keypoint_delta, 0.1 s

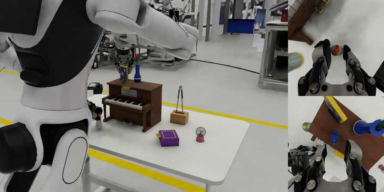R -96 299 1313, -3 90 43, 100 0 7, 40. L -219 499 1217, 70 71 6, 8 0 -100, 27. Camera 565, 0 31 95, 100 0 0

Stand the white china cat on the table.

R497525509505501498496501498 L500507500498501512500501487
